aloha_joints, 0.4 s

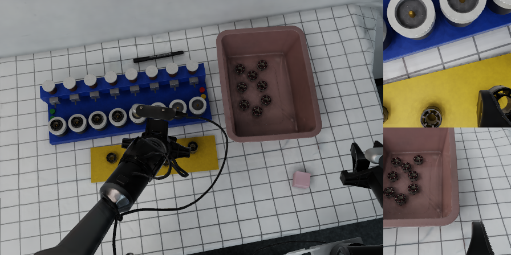R joints -10 32 -32 3 39 -4, 209 -330 234, 82 -12 -56, -13 -99 1, 37. L joints -39 102 -70 11 42 -27, 338 61 105, 36 -14 -92, -35 -94 0, 24. Camera 99 40 953, 29 -6 -95, -21 -98 0
[-0.685, 1.776, -1.227, 0.199, 0.727, -0.474, 0.24, -0.175, 0.560, -0.558, 0.056, 0.675, -0.063, 0.37]

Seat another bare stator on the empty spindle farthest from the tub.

[-0.432, 1.971, -1.548, 0.033, 0.826, -0.084, 0.14, -0.175, 0.560, -0.558, 0.056, 0.675, -0.063, 0.38]
